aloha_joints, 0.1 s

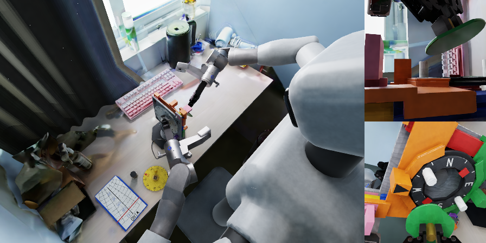R joints 72 49 -97 -74 94 45 59, 397 -74 155, -22 92 -32, 40 -21 -89, 11. L joints -19 46 65 -124 47 41 -4, 430 30 170, 87 -45 -20, -23 0 -97, 0. Camera 91 256 798, 37 -36 -85, -69 -72 0
[-0.328, 0.806, 1.141, -2.156, 0.814, 0.709, -0.074, 0.00, 1.253, 0.858, -1.687, -1.294, 1.638, 0.789, 1.025, 0.15]

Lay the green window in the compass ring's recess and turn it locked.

[-0.328, 0.806, 1.141, -2.156, 0.814, 0.709, -0.074, 0.00, 1.041, 0.771, -1.546, -1.160, 1.698, 0.659, 1.083, 0.00]
